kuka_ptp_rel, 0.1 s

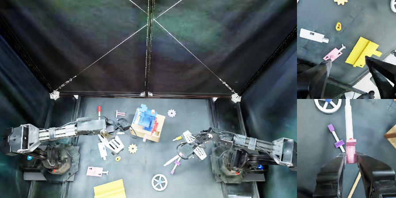R joints -24 -27 48 29 50 -72, 33 -191 142, -21 45 -87, 84 54 8, 15. L joints 13 -10 15 -9 82 -33, 31 163 217, -15 -9 -98, -69 -70 17, 59. Camera -214 21 1231, 45 -3 -89, 0 -100 3

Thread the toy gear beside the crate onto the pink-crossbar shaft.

R: PTP_REL {A1 -0.78, A2 -1.71, A3 -0.35, A4 0.00, A5 -1.89, A6 6.31}
R: GRIP(0.0)
L: PTP_REL {A1 -1.43, A2 0.29, A3 0.83, A4 2.50, A5 -0.10, A6 5.99}
L: GRIP(59.4)
